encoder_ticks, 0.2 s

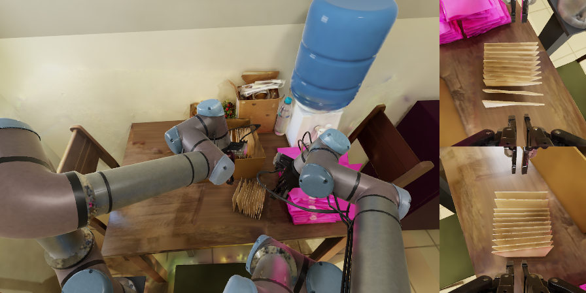R joints 59 -119 137 -96 -71 82, 297 -233 154, 0 37 -93, 91 -38 -15, 11. L joints 38 -79 107 -117 -109 -120, 361 -78 152, -25 -19 -95, -91 38 16, 12. Camera -92 -43 897, 64 0 -77, -3 -100 -2
2718,693,3602,956,1241,2979,11,2479,1144,3261,711,809,681,12

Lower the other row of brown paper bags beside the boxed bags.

2718,700,3609,945,1240,2977,11,2479,1147,3268,701,808,678,12
